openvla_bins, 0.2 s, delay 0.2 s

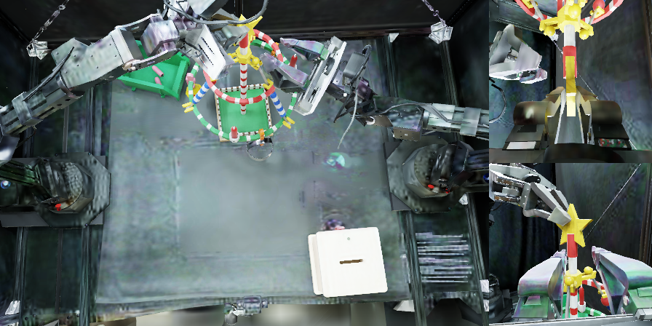R 67 -200 700, -85 -46 -25, 44 -89 15, 28. L -8 -232 660, 73 -37 58, -54 -82 16, 9. Camera 1052, 0 -21 -98

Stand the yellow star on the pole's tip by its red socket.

128 128 128 128 128 128 123 128 128 130 126 125 128 132
